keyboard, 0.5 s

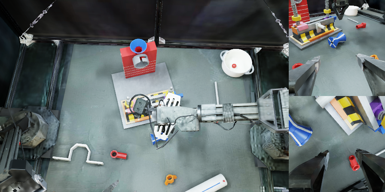R 98 838 236, 21 95 25, 35 -31 89, 40. L -63 833 -3, 51 7 86, 86 -5 -50, 56. Camera 943, 0 93 36, 100 0 0

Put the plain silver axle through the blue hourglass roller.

R> d56 r7 w28 i1 e19 j8 x6
